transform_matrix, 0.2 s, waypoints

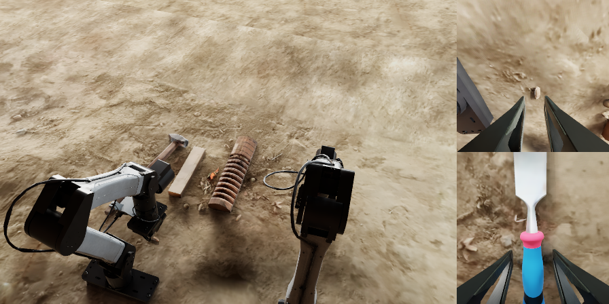R 384 -207 328, 19 2 -98, 4 -100 -1, 61. L 142 210 345, -2 2 -100, 99 -11 -2, 31. Camera -373 -202 1334, 65 23 -72, 33 -94 0
right matrix: 0.981 0.044 0.189 0.384 0.042 -0.999 0.015 -0.207 0.189 -0.007 -0.982 0.328; gripper: 0.061
left matrix: 0.115 0.993 -0.020 0.142 0.993 -0.114 0.023 0.210 0.021 -0.022 -1.000 0.345; gripper: 0.031

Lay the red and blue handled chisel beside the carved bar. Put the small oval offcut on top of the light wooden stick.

right matrix: 0.981 0.044 0.190 0.384 0.042 -0.999 0.015 -0.207 0.190 -0.007 -0.982 0.328
left matrix: 0.105 0.994 -0.003 0.144 0.994 -0.105 -0.001 0.206 -0.001 -0.003 -1.000 0.346; gripper: 0.032
